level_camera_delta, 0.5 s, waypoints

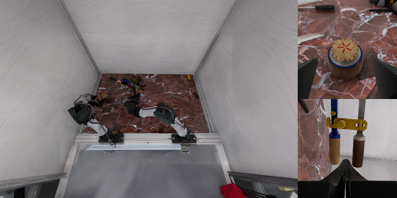R -80 809 532, 7 8 99, -2 -100 9, 0. L -445 861 521, 38 5 92, 92 0 -38, 84. Camera 964, 1 86 51, 100 -1 0

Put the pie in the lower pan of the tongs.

R500502502499500499500 L500500504501500501501
